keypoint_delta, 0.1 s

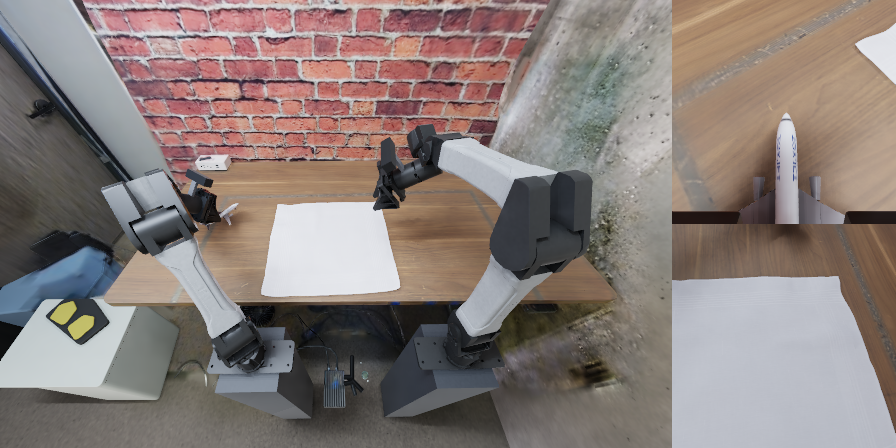R 114 455 513, -78 61 16, 10 -13 99, 46. L -431 579 569, 38 71 60, 83 2 -55, 13. Camera 633, -1 73 68, 100 2 0

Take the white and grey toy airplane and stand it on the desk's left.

R500500500499500495500499504 L482523510486501508507503493
